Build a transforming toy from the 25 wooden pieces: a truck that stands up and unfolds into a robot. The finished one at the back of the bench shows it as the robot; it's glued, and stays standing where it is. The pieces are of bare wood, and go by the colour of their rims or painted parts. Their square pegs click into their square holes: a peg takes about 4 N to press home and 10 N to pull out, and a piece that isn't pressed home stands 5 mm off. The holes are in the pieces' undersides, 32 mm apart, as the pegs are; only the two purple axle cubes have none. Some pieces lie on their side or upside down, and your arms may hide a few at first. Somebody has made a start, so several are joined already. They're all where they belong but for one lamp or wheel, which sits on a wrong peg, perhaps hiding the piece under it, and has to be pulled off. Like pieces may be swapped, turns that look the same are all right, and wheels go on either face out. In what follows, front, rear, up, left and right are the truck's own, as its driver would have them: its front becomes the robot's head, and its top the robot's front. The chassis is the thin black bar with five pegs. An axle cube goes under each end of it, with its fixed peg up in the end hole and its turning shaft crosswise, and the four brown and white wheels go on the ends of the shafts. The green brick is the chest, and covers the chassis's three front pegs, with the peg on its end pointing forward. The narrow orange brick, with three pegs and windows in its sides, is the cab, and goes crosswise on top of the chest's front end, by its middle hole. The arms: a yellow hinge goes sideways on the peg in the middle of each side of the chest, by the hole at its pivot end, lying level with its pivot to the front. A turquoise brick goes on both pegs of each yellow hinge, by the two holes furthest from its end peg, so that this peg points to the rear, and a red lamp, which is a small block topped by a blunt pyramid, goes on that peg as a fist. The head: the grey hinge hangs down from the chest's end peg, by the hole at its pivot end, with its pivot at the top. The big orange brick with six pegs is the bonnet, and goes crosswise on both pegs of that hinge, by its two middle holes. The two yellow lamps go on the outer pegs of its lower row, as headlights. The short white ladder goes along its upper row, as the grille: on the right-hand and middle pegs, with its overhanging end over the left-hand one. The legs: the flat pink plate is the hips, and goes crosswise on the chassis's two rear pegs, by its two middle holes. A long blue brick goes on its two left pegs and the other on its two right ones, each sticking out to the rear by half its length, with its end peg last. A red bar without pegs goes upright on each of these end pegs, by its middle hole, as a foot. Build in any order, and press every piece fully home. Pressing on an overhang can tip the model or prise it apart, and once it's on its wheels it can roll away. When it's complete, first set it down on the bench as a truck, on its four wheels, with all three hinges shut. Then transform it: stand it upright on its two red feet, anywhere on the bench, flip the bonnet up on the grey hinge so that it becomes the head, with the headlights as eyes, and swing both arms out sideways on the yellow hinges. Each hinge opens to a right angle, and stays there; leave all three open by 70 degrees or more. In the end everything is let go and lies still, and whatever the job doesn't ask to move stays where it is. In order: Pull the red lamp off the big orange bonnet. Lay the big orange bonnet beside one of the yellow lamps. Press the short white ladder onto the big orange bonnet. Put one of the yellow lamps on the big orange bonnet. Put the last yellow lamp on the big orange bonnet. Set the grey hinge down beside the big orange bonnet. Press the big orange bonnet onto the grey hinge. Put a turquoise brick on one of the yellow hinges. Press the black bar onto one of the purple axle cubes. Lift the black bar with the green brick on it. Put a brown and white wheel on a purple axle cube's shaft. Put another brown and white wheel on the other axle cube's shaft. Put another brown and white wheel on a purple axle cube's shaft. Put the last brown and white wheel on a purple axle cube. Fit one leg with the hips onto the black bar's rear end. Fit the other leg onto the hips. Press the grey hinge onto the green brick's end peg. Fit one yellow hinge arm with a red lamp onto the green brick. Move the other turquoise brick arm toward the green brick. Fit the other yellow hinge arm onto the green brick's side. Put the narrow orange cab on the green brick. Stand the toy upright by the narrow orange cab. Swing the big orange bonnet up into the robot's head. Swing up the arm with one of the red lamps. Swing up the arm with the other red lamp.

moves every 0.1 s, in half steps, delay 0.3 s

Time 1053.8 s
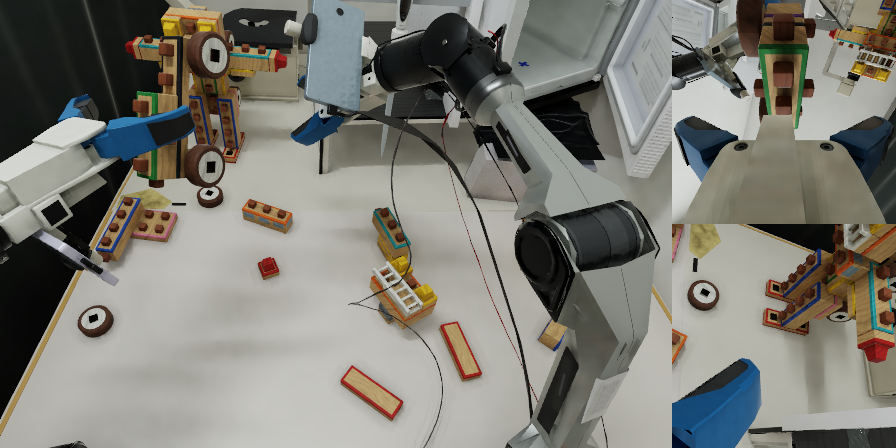C548 R488612407433561543509449586075 L453576362553501585418527551029

R423556499485504504500 L490418445526492500490
R424556494487502503500 L490422442527492499490
R425556493487502503500 L492424438527494499490
R426556487488500501500 L499428434526498497490
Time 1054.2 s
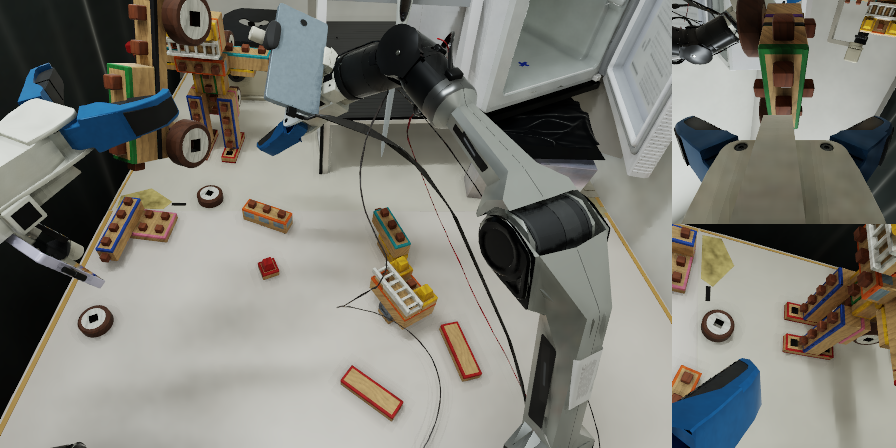C548 R475618406431562538511458590075 L452563354550489586416517551029

R427556481487500500500 L506426429525504496490
R427556478489498499500 L512428427523508494490
R431556473490496497500 L521442433518514494490
R434558468490496497500 L527458443513520494490
